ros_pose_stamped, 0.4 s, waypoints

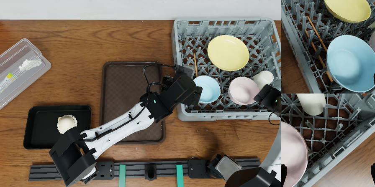R 229 -444 204, 37 -31 -88, -65 -76 0, 95. L 298 -132 215, 60 -53 -60, -47 -84 28, 94. Camera 9 46 907, 35 -1 -94, -1 -100 0
right_pose: {position: {x: 0.2288, y: -0.4439, z: 0.2042}, orientation: {x: 0.909, y: -0.333, z: 0.234, w: 0.086}}
right_gripper: {position: 0.0946}
left_pose: {position: {x: 0.2982, y: -0.1319, z: 0.2145}, orientation: {x: 0.879, y: -0.166, z: 0.383, w: 0.229}}
left_gripper: {position: 0.0944}

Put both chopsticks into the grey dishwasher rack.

right_pose: {position: {x: 0.2288, y: -0.4436, z: 0.2043}, orientation: {x: 0.911, y: -0.330, z: 0.234, w: 0.083}}
right_gripper: {position: 0.0950}
left_pose: {position: {x: 0.2949, y: -0.1276, z: 0.2238}, orientation: {x: 0.874, y: -0.164, z: 0.391, w: 0.237}}
left_gripper: {position: 0.0951}
